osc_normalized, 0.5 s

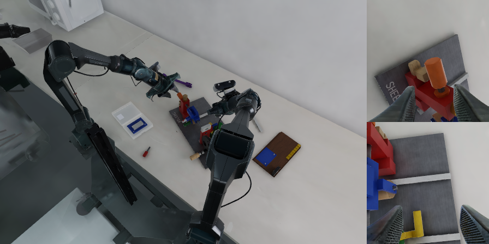R 409 -55 140, 20 54 -81, 90 -43 -6, 56. L 352 159 129, 53 -23 -81, 65 -50 57, 39. Camera -153 -356 907, 44 39 -81, 67 -75 0

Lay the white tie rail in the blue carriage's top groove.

[0.183, -0.176, -0.088, 0.093, 0.020, -0.060, 0.27, -0.013, 0.005, -0.023, 0.068, -0.123, -0.142, 0.20]
